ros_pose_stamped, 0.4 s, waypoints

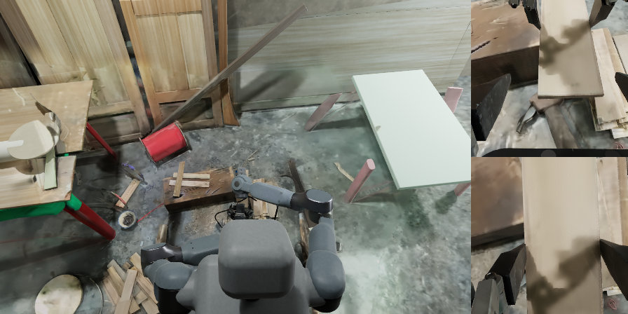R 565 -6 184, 34 -4 -94, -4 -100 3, 63. L 469 9 211, 81 -5 -58, -6 -100 1, 89. Camera -105 39 1604, 53 -1 -85, -2 -100 -1
right_pose: {position: {x: 0.5650, y: -0.0055, z: 0.1836}, orientation: {x: 0.984, y: -0.018, z: 0.175, w: 0.018}}
right_gripper: {position: 0.0633}
left_pose: {position: {x: 0.4691, y: 0.0089, z: 0.2111}, orientation: {x: 0.888, y: -0.024, z: 0.458, w: 0.016}}
left_gripper: {position: 0.0886}

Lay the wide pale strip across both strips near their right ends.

right_pose: {position: {x: 0.5675, y: -0.0005, z: 0.1869}, orientation: {x: 0.984, y: -0.022, z: 0.176, w: 0.022}}
right_gripper: {position: 0.0226}
left_pose: {position: {x: 0.4661, y: 0.0036, z: 0.2104}, orientation: {x: 0.889, y: -0.023, z: 0.457, w: 0.018}}
left_gripper: {position: 0.0888}
